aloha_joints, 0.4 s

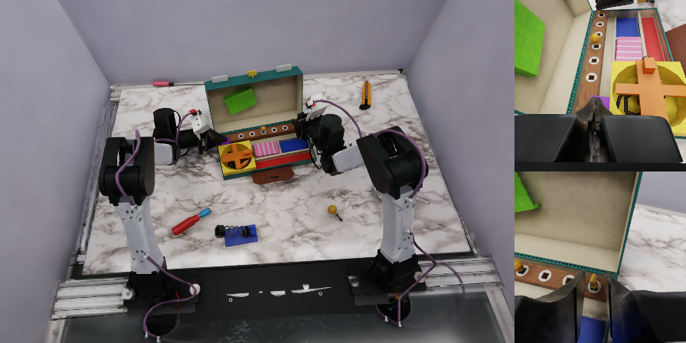R joints 18 123 56 59 -5 -1, 516 -118 66, 91 39 -16, 40 -92 0, 25. L joints -2 125 65 35 71 28, 458 135 61, 25 -96 -15, -97 -25 -8, 0. Camera -127 40 890, 48 -1 -88, -5 -100 -2
[-0.035, 2.175, 1.133, 0.614, 1.238, 0.494, 0.00, 0.319, 2.140, 0.976, 1.025, -0.087, -0.025, 0.27]

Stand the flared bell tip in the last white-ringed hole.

[-0.036, 2.188, 1.126, 0.574, 1.221, 0.474, 0.00, 0.320, 2.150, 0.977, 1.029, -0.094, -0.025, 0.26]
